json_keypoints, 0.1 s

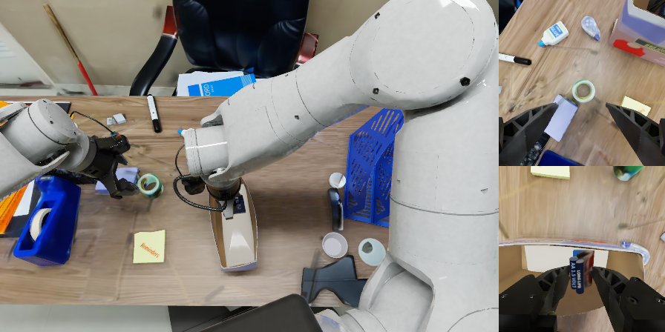R 328 -56 91, 1 1 -100, 98 -18 1, 36. L 455 153 117, 5 -26 -97, -99 -17 -1, 77. Camera 90 -23 770, 40 -15 -90, -34 -94 0
{"right": {"points": [326.6, -57.3, 210.9, 300.4, -51.4, 90.6, 355.6, -61.4, 91.2]}, "left": {"points": [448.7, 183.7, 232.4, 406.8, 144.7, 116.3, 502.7, 161.2, 116.9]}}

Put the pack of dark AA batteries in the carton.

{"right": {"points": [325.0, -58.0, 176.3, 315.3, -56.0, 56.3, 335.0, -59.6, 56.3]}, "left": {"points": [447.3, 173.7, 201.0, 404.5, 134.6, 85.1, 501.1, 151.1, 85.2]}}
